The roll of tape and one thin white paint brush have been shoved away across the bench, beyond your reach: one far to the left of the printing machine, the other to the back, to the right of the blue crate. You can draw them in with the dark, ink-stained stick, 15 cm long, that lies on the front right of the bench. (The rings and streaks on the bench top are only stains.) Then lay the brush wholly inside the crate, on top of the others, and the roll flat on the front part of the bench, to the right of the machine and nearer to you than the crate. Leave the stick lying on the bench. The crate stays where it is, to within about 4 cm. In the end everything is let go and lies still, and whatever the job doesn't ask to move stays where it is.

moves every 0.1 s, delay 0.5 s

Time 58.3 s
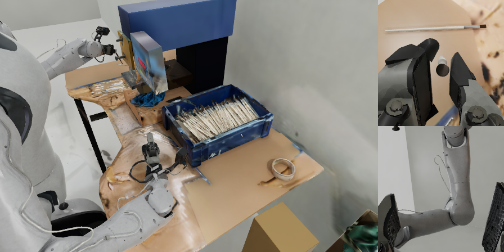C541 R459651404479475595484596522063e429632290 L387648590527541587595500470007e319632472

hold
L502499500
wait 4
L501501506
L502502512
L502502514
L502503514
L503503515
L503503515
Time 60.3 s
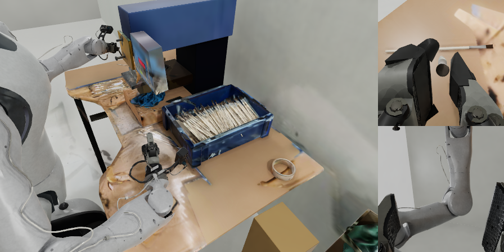C541 R459651404479475595484596522063e429632290 L389649602527540587596500471007e327628479

L503503514
L502502511
L502503511
L502504513
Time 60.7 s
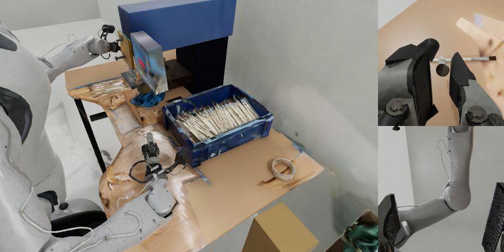C541 R459651404479475595484596522063e429632290 L390650608527540588596499471007e332626483

L503505514
L503505514499499500493
L502505514
L502503511
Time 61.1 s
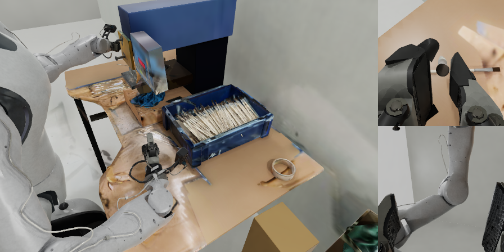C541 R459651404479475595484596522063e429632290 L391651612527540588596499471007e336624485

L501508505
L501513501
L501517500
L501512499
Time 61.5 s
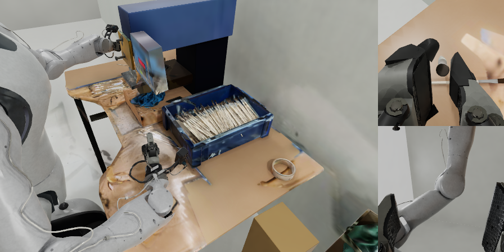C541 R459651404479475595484596522063e429632290 L392653619526541587596499472007e341620489

L500509495
L499509491
L498511491
L497510489
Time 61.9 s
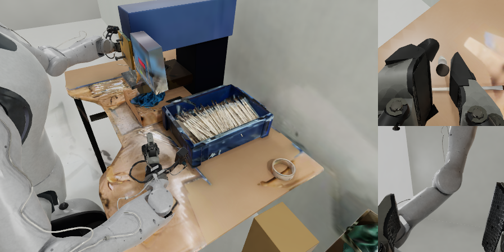C541 R459651404479475595484596522063e429632290 L392657620526541588596499472007e344618490

L496508487
L496509487
L495508487498500501493
L495507485497500501493
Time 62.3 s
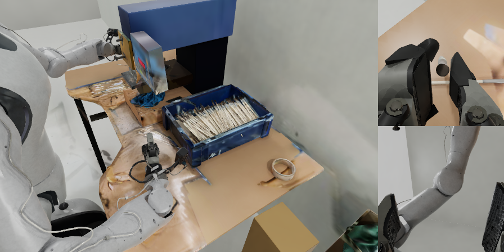C541 R459651404479475595484596522063e429632290 L392660619526541588596499472007e344619489

L495506483
L496506485498500501493
L495505485497500501493
L495505484497500500493
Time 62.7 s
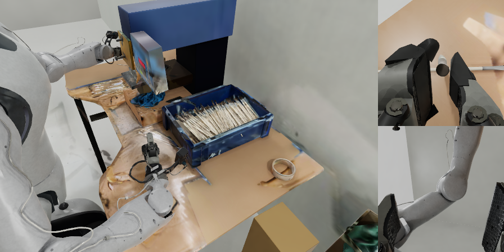C541 R459651404479475595484596522063e429632290 L391662614526541588596500472007e339624486

L495505484
L496505486498500501493
L495505486497500501493
L495504485497500500493
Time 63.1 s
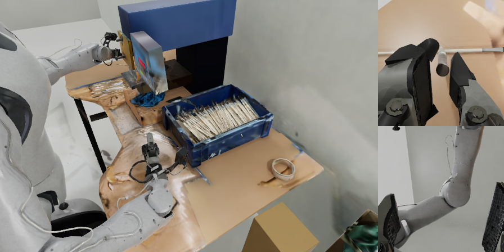C541 R459651404479475595484596522063e429632290 L389662608525543587596500472007e334627482

L495505484497500500493
L495505485
L495504485498500501493
L495504485497500501493
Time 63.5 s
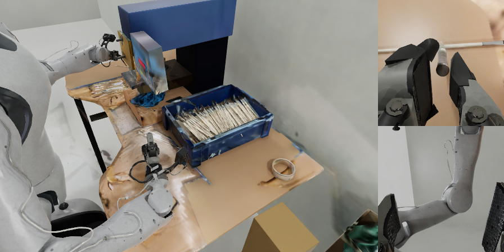C541 R459651404479475595484596522063e429632290 L388663603525545586596500472007e330629479

L495504485
L495504486498500500493
L495504486
L496504488498500501493
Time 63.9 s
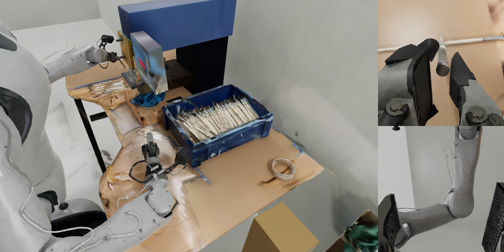C541 R459651404479475595484596522063e429632290 L386664597525548584596500472007e326631476

L496504489
L496504490498500500493
L496504491
L496504492498500500493
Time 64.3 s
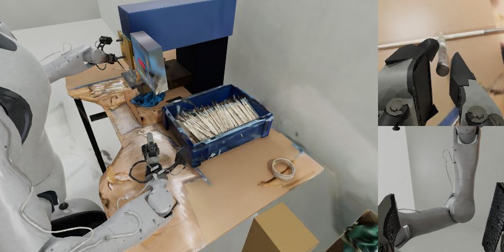C541 R459651404479475595484596522063e429632290 L384664592525549583596500472007e322632473

L497503493
L497503494
L498503494498500500493
L497503494
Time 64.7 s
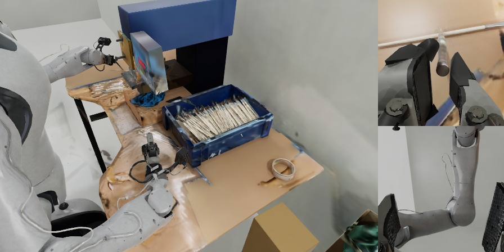C541 R459651404479475595484596522063e429632290 L383664589524551583596500472007e320633471

L497503494
L497504494
L497503493498500501493
L497503493
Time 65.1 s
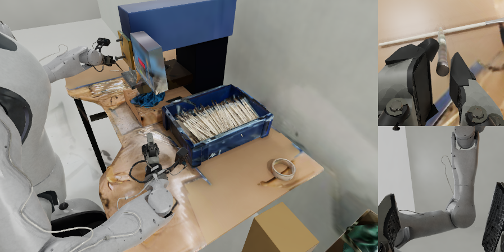C541 R459651404479475595484596522063e429632290 L383665587524552582596499472007e318633470

L497503494
L497503495
L497503494
L497503494
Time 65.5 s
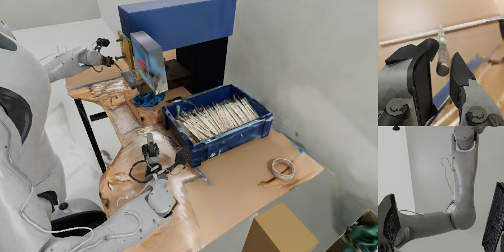C541 R459651404479475595484596522063e429632290 L382665585524553581596499472007e317633469

L497503495
L498502497
L498502499
L498502499
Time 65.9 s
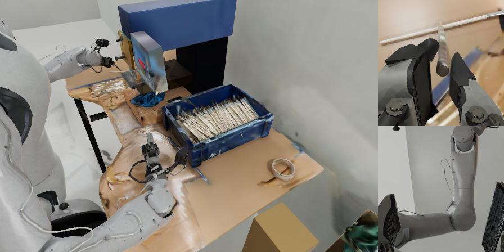C541 R459651404479475595484596522063e429632290 L382665583524553581596500472007e316633468

L499502499
L499502499
L498502499
L498502499
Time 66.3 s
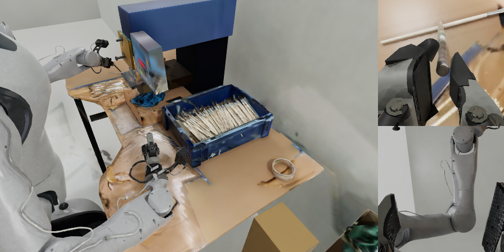C541 R459651404479475595484596522063e429632290 L382665582524553581596500472007e315634467

L499502499
L499502499
L499502499
L498502499
L498502499
L499502499
L497503494498500500493
L496503488
L495504485
L496504484498500501493
L495504485
L495503485
L495503485
L495503485498500500493
L495503485
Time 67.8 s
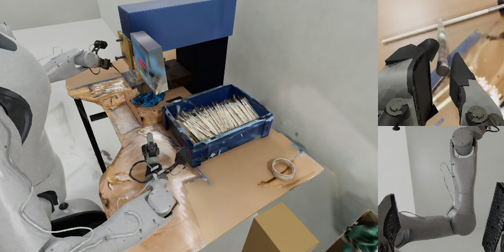C541 R459651404479475595484596522063e429632290 L380666577524555580596499472007e313634464

L495503485
L495503484499500501493
L495503485
L496503485498500501493
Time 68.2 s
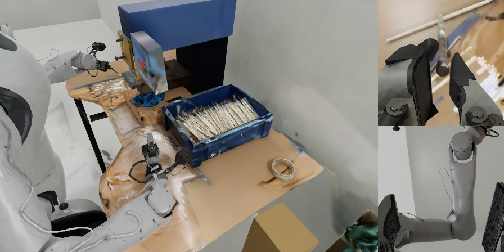C541 R459651404479475595484596522063e429632290 L379667571524556579596499472007e310634460

L496503485
L495503485
L495503486
L495503486498500500493
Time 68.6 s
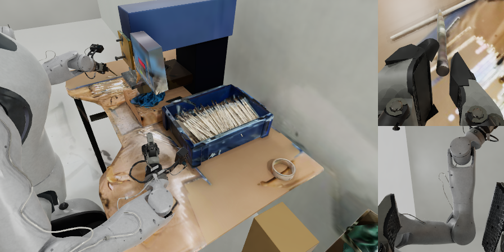C541 R459651404479475595484596522063e429632290 L377667566524557579596499472007e307635457

L495503485
L495502485
L495503486
L497502491499500501493
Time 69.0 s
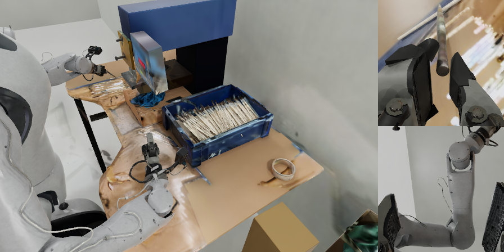C541 R459651404479475595484596522063e429632290 L376668560523558578596500472007e304634453

L497502492
L497502490
L497502489
L498502490499500500493
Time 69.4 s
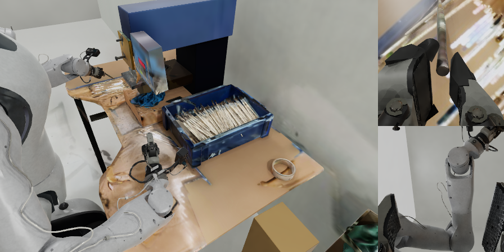C541 R459651404479475595484596522063e429632290 L375669555523559577596499472007e302634450

L498502491
L498502492
L498502492
L499502495
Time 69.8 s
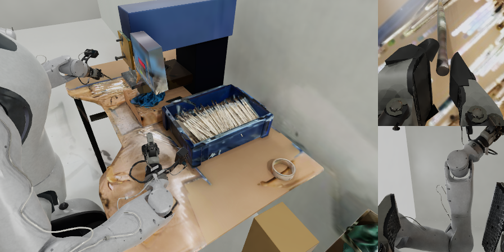C541 R459651404479475595484596522063e429632290 L373669551523560577596500472007e300634447

L499496495503500499493
L498490494508500498493
L498491493508500498493
L499494495511500497493
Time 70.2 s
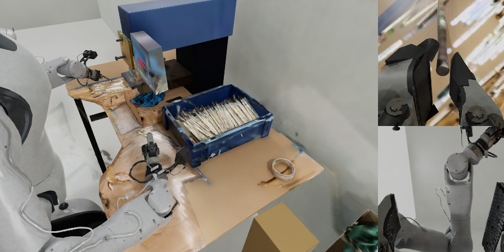C541 R459651404479475595484596522063e429632290 L373669548523560576596499472007e299633444

L500493498516500496493
L499500497509500497493
L498505497
hold
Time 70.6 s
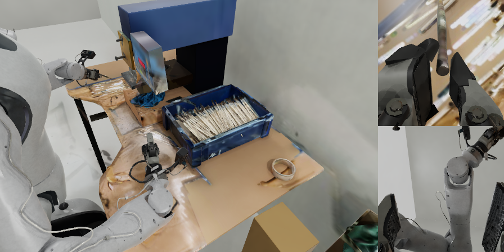C541 R459651404479475595484596522063e429632290 L372666547524553581596500472007e298634440

hold
hold
hold
hold
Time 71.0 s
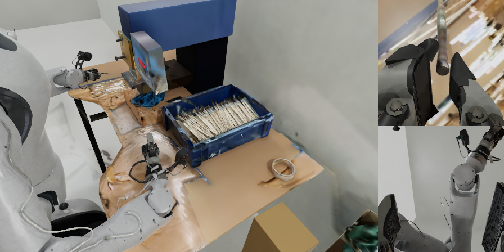C541 R459651404479475595484596522063e429632290 L372664546526540588596499472007e298633433

L501497495499507501493
L502494489498514502493
L499492492500511502493
L499493492500511502493
L502492489499514501493
L499492492500511502493
L499493492500511502493
L502492489499514501493
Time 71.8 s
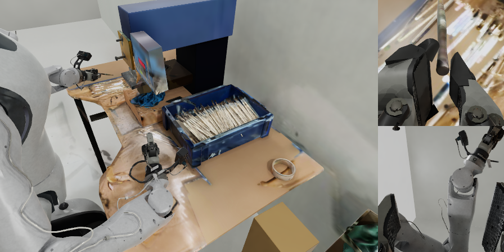C541 R459651404479475595484596522063e429632290 L373663543535542583592500461007e294631433

L499493492499511502493
L499492492500511502493
L502491489499514502493
L500493493500511502493
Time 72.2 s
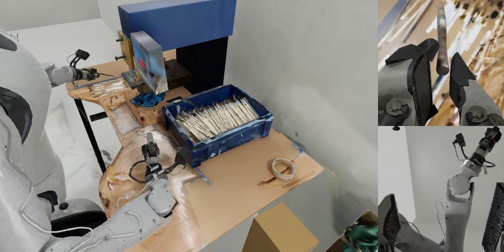C541 R459651404479475595484596522063e429632290 L375660538551544574582501443007e287624433

L500494492500511502493
L501494489499514501493
L499494493499511501493
L499495493499510502493
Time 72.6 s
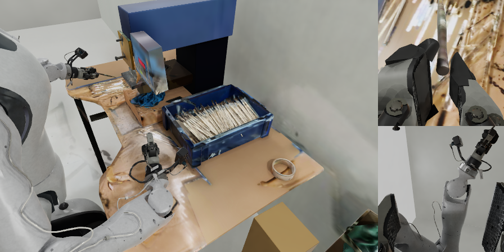C541 R459651404479475595484596522063e429632290 L375658534561546564572501431007e282619434

L502494489499513502493
L501495491499511502493
L500495492499510502493
L502495488499512501493
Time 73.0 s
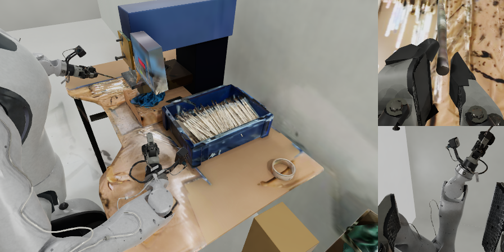C541 R459651404479475595484596522063e429632290 L376655530572548550557501418007e278613437

L502495489499512501493
L502496489499511501493
L503496489500511501493
L504496488499511501493
